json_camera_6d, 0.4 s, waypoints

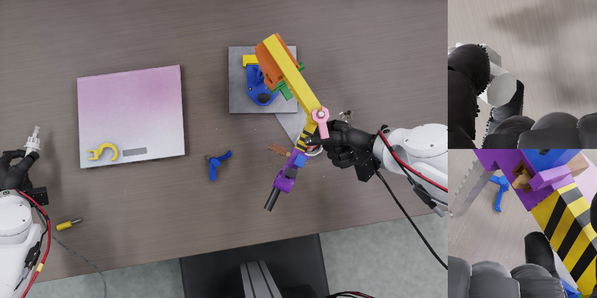R 170 -7 947, -98 -21 3, -2 -3 -100, 40, tips 3 -116 199, 8 -172 195, -3 -123 118, 10 -123 107, 23 -120 99. L -463 10 1113, 38 -80 46, -71 7 70, 17, tips -17 127 194, -18 153 192, -27 122 116, -12 121 111, 6 120 104. Camera 1167, 0 -8 -100
{"right": {"position": [0.170, -0.007, 0.947], "rotation": [-0.206, 0.978, -0.025, -0.022, -0.030, -0.999], "gripper": 0.040, "thumb": [0.003, -0.116, 0.199], "index": [0.008, -0.172, 0.195], "middle": [-0.003, -0.123, 0.118], "ring": [0.010, -0.123, 0.107], "little": [0.023, -0.120, 0.099]}, "left": {"position": [-0.463, 0.010, 1.113], "rotation": [0.595, 0.591, 0.545, -0.709, 0.067, 0.702], "gripper": 0.017, "thumb": [-0.017, 0.127, 0.194], "index": [-0.018, 0.153, 0.192], "middle": [-0.027, 0.122, 0.116], "ring": [-0.012, 0.121, 0.111], "little": [0.006, 0.120, 0.104]}}

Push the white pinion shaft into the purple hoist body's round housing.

{"right": {"position": [0.158, -0.010, 0.948], "rotation": [-0.206, 0.978, -0.035, -0.024, -0.041, -0.999], "gripper": 0.040, "thumb": [0.003, -0.116, 0.199], "index": [0.008, -0.172, 0.195], "middle": [-0.003, -0.123, 0.118], "ring": [0.010, -0.123, 0.107], "little": [0.024, -0.120, 0.099]}, "left": {"position": [-0.463, 0.011, 1.113], "rotation": [0.595, 0.589, 0.548, -0.710, 0.065, 0.701], "gripper": 0.000, "thumb": [-0.017, 0.127, 0.194], "index": [-0.018, 0.153, 0.192], "middle": [-0.027, 0.122, 0.116], "ring": [-0.012, 0.121, 0.111], "little": [0.006, 0.120, 0.104]}}
